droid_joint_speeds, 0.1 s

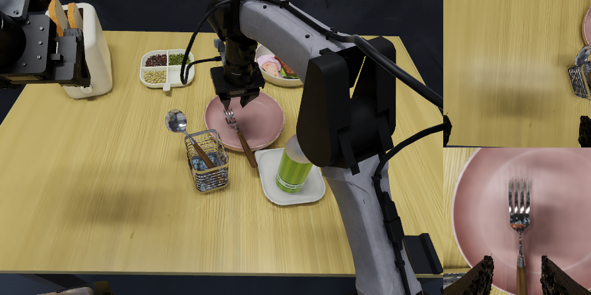R joints 26 139 132 -77 0 11, 445 5 91, 9 4 -99, 24 -97 -2, 37. L joints 13 77 98 -85 6 10, 272 261 311, 44 0 -90, 4 -100 1, 94. Camera -23 28 572, 58 1 -81, 1 -100 0

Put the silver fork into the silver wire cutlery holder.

[0.00, 0.00, 0.01, 0.01, 0.01, -0.02, 0.60, 0.00, 0.00, 0.00, 0.00, 0.00, 0.00, 0.00]
